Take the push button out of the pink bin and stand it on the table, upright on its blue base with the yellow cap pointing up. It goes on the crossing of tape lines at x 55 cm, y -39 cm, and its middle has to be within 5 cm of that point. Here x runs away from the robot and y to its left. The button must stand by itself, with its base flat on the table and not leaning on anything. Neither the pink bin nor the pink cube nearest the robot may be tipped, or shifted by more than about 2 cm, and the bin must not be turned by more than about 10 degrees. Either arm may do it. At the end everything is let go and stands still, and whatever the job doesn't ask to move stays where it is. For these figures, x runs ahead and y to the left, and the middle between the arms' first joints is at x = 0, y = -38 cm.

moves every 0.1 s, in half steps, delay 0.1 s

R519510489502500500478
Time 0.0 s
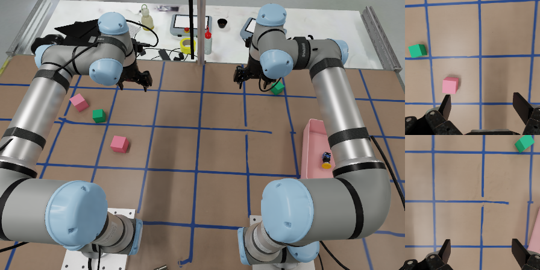C562 R550682400503600504600497496089 L436687401494599509600506495088

R539520477504502498478
R579540455508504495478
R614558434514506493490
R645576418515508491489
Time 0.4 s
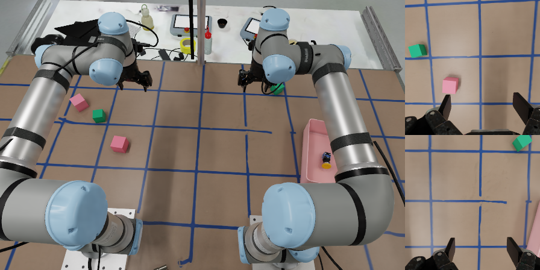C562 R554685397504600505600497495072 L436687401494599509600506495088

R666588407519508489500
R676596400519510489500
R681600396521510489500
R683604395521510489500
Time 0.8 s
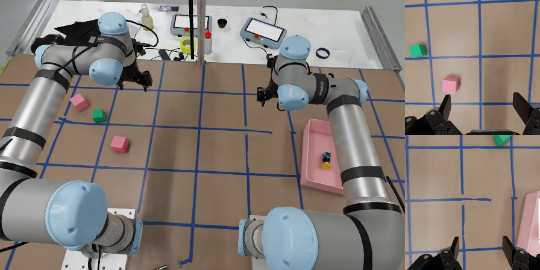C562 R573695387508599512599493492067 L436687401494599509600506495088

R686606397521510489500
R684608399521510489500
R684610401521510487500
R682614406521510487500
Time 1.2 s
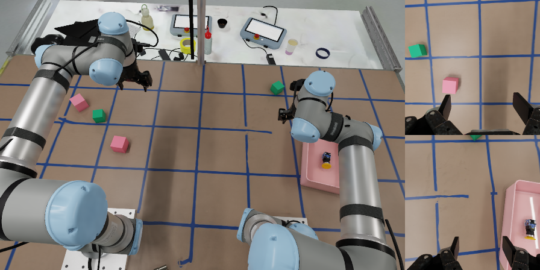C562 R596707375513597521599490487067 L436687401494599509600506495088

R682618408523512486500
R683622414523512486500
R681626418523512486500
R678634428523512486500
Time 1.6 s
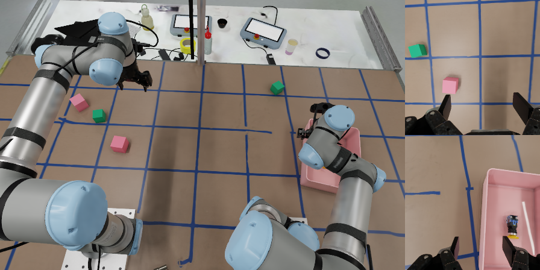C562 R618722364519594529597486481067 L436687401494599509600506495088

R674640434523512484500
R655640453521510487500
R638638471519510487500
R601616487515506491500
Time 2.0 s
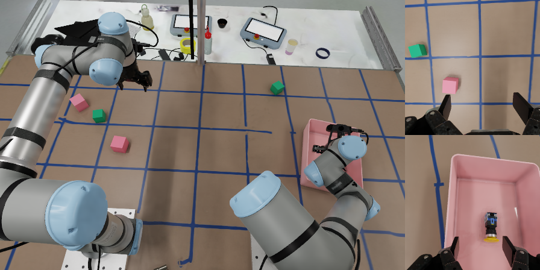C562 R639738357526589536595483475067 L436687401494599509600506495088

R572594499512504493500
R544564503508502495500
R524538504
R512522503
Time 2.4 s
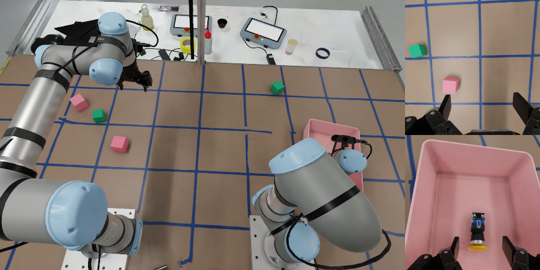C562 R649750356530586541594481472067 L436687401494599509600506495088

R506510502
R502504500
hold
hold
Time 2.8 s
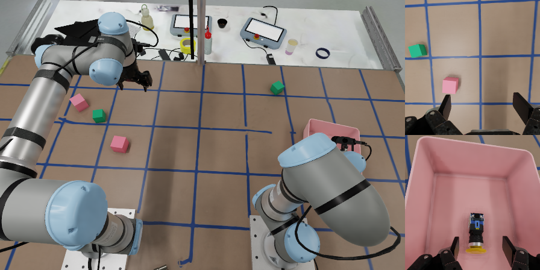C562 R650752356530586541594481472067 L436687401494599509600506495088

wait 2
R502512504503504508500
R507522508507506516500
R511550517512508527500
R518574527517510537500
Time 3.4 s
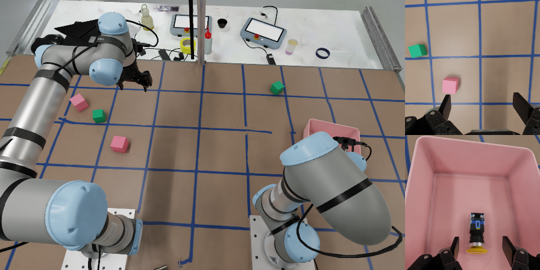C562 R650754357528586542594483470067 L436687401494599509600506495088

R520586535514508531500
R523588539510506523500
R518574533505504514500
R514558527503502508500
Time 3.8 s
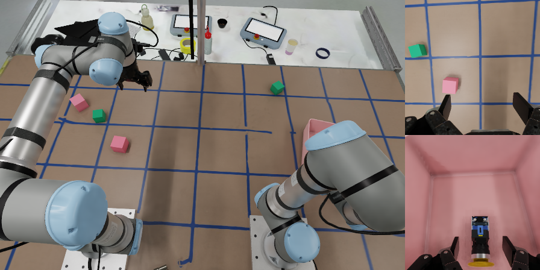C562 R653763360519587546594497467067 L436687401494599509600506495088

R509538519502502504460
R505524514500500502460
R503512508500500500460
R502506506
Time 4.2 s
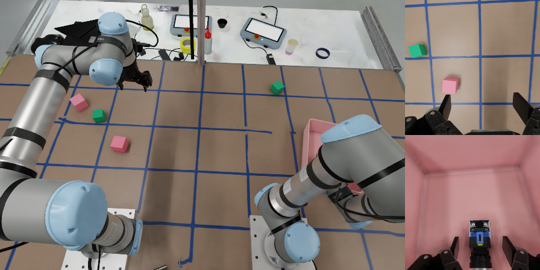C562 R654769363517587546594500466061 L436687401494599509600506495088

R502502504500500500460
R502502502500500500462
R500500502500500500470
R500500500500500500470
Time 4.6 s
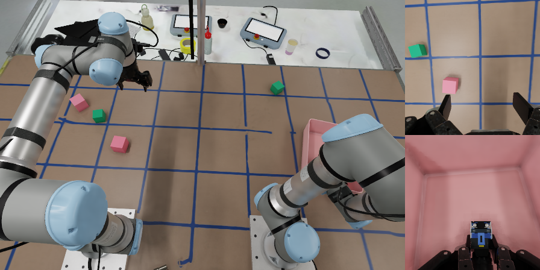C562 R654769363517587547594500466031 L436687401494599509600506495088

R498500500500500500470
hold
R498488500
R498474500
R492446501
R488420503
R478406507
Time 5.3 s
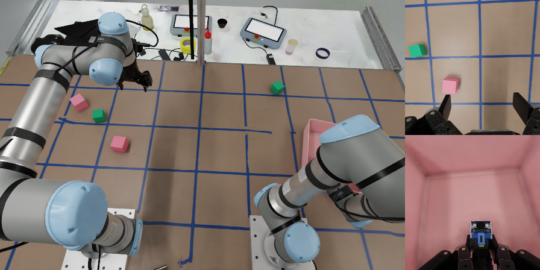C562 R654766363517587546594500466031 L436687401494599509600506495088

R471398510
R469410510498500500490
R468424508
R476448506
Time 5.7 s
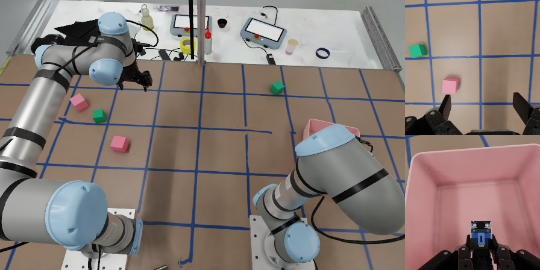C562 R651755364517587546594500466031 L436687401494599509600506495088

R484466503
R492480503
R496490502
R498494500
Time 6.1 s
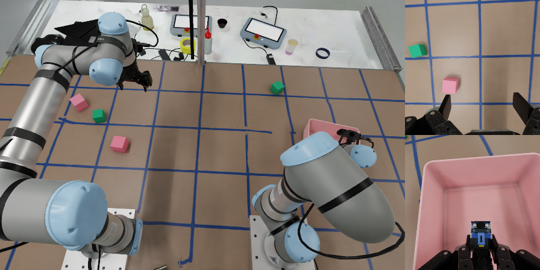C562 R648751365517587546594500466031 L436687401494599509600506495088

hold
hold
hold
hold
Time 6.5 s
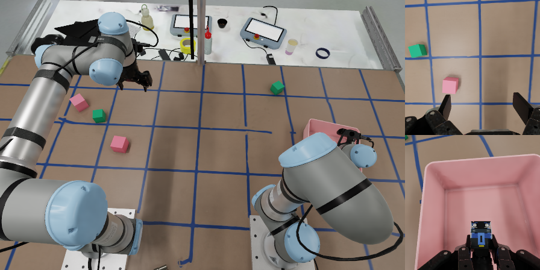C562 R648750365517587546594500466031 L436687401494599509600506495088

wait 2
R488486505496502502490
R474468508494502502490
R439438518483502509490
R410414526473504512490
R372402537461504519490
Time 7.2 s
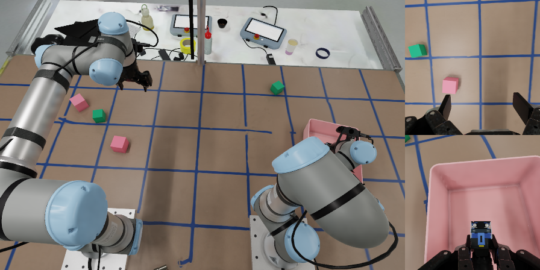C562 R645747366516589543594500465031 L436687401494599509600506495088

R345396543453506521490
R323402546449506521490
R307410549447506522490
R297424552449506521490
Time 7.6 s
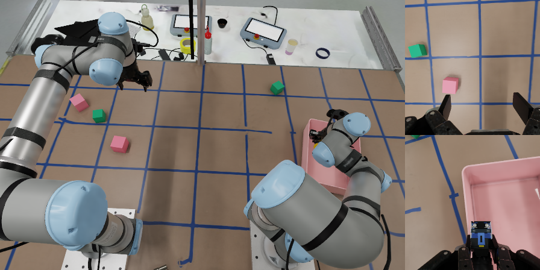C562 R628735371508596526593502463031 L436687401494599509600506495088

R293436554449506521490
R289450554449506521490
R287460556451506521490
R285474557451504521490
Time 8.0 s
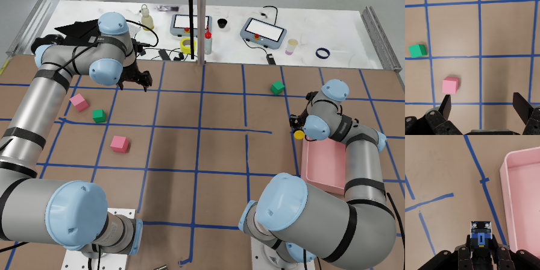C562 R604727378499600505592503460031 L436687401494599509600506495088

R283484557451504521490
R281494557451504521490
R281504559451506521490
R281514559451506521490
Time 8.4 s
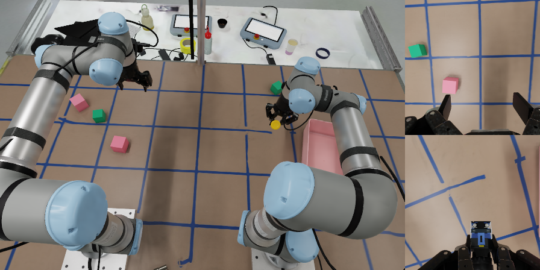C562 R578725385489598485591503458031 L436687401494599509600506495088

R281524559451506521490
R283534559451506521490
R285544557451506521490
R289558556449506521490
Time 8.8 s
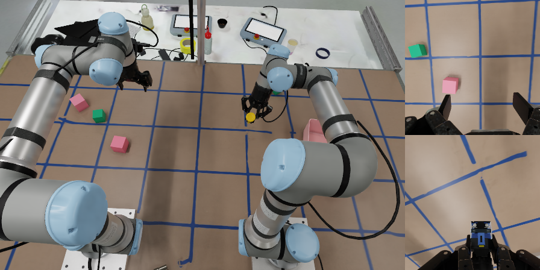C562 R552727393480592466589503455031 L436687401494599509600506495088

R293568556447506524490
R299584554447506524490
R305598553447506524490
R319618548455506519490
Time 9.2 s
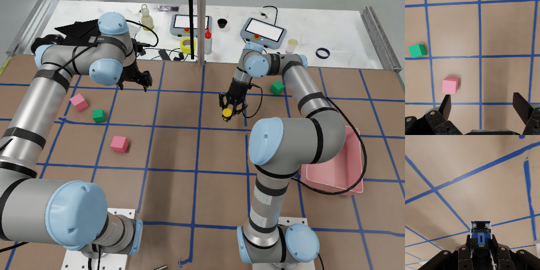C562 R527735400470580448588502452031 L436687401494599509600506495088

R333636545463504517490
R364644535475502510490
R392648527484502507490
R425632519492500503490
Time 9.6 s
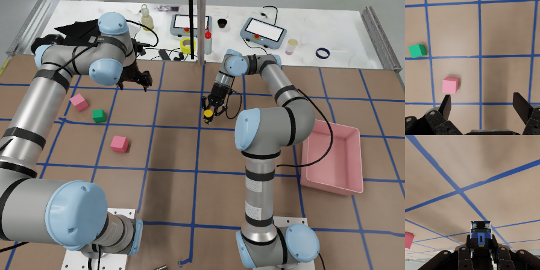C562 R507749405464569437587500451031 L436687401494599509600506495088

R451614511
R470590508
R482572503
R490548503
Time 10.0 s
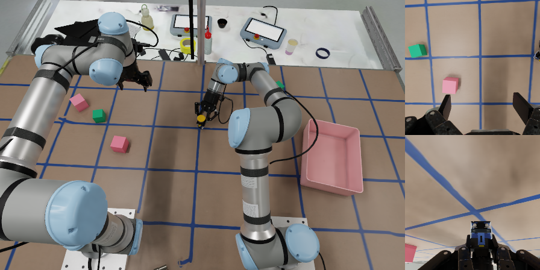C562 R500763407464567435587500451031 L436687401494599509600506495088

R494532500
R496518498
R496512498
R498508498
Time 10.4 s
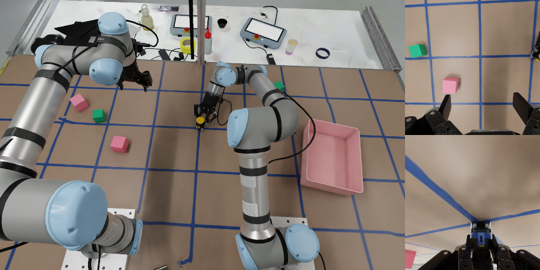C562 R500767408464567436587500451031 L436687401494599509600506495088

R498506498
R498504498
hold
hold
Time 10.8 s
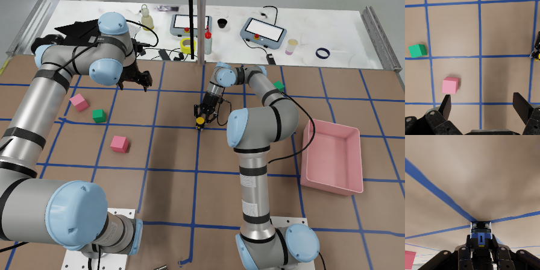C562 R499768407464567435587500451031 L436687401494599509600506495088

hold
hold
R500500500500500500540
R502500500500500500540
R502500500500500500540
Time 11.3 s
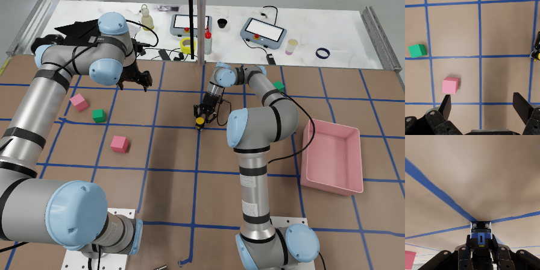C562 R499768407464567435587500451031 L436687401494599509600506495088

R502498502500500500540
R505486510500500500540
R509474517500500500536
R518440531500500500520
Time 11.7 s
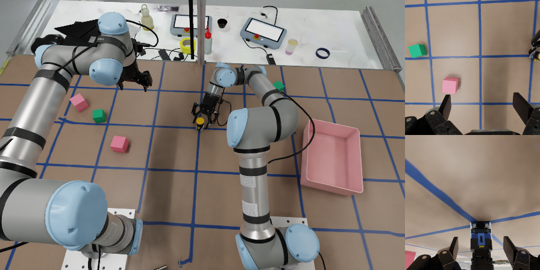C562 R499768407464567435587499451070 L436687401494599509600506495088

R525412542500500500518
R529378548500500500515
R529352550
R525360540
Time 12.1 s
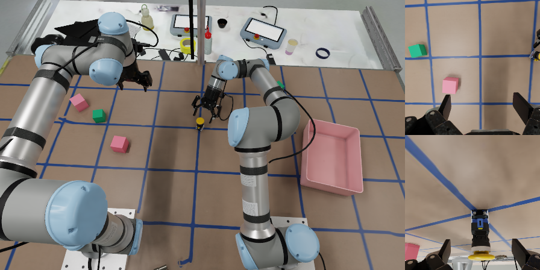C562 R502759412464567435587499451089 L436687401494599509600506495088

R520374533
R513410521
R509440513
R505466508
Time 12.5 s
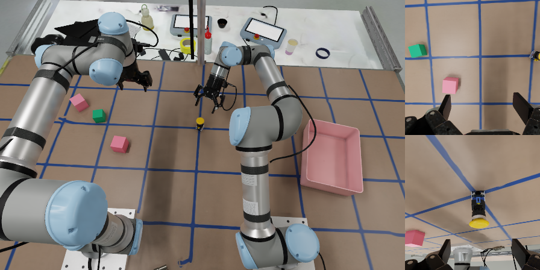C562 R504745416464566435587499451089 L436687401494599509600506495088

R502480504
R502488502
R502496502
hold
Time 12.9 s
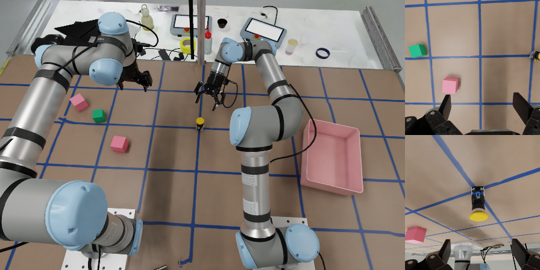C562 R505741416464567435587499451089 L436687401494599509600506495088

R500504500
R500506500
R498506498
R498506498
R498504498
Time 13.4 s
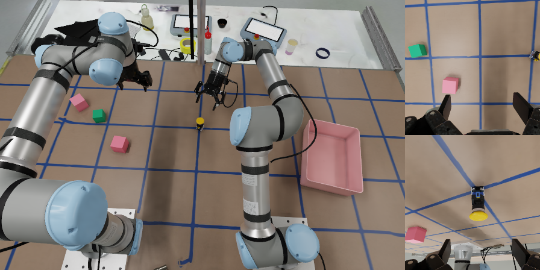C562 R505741417464567435587500451089 L436687401494599509600506495088

hold
hold
hold
hold
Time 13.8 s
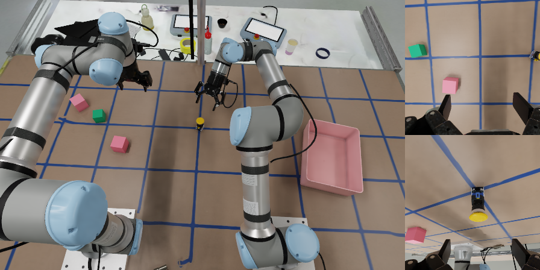C562 R505741417464567435587499451089 L436687401494599509600506495088

hold
hold
hold
hold
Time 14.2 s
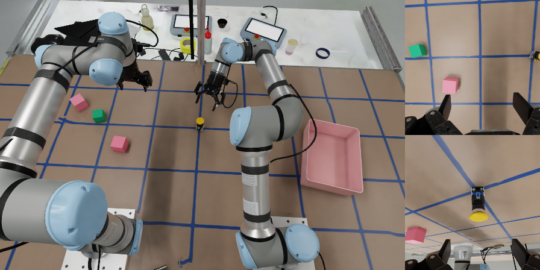C562 R505741416464567435587499451089 L436687401494599509600506495088

hold
hold
hold
hold
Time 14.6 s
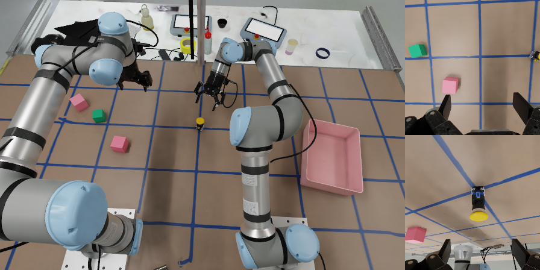C562 R504741416464567435587499451089 L436687401494599509600506495088

hold
hold
hold
hold
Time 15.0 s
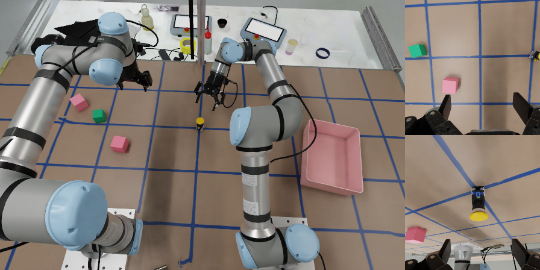C562 R504741416464567435587499451089 L436687401494599509600506495088

done
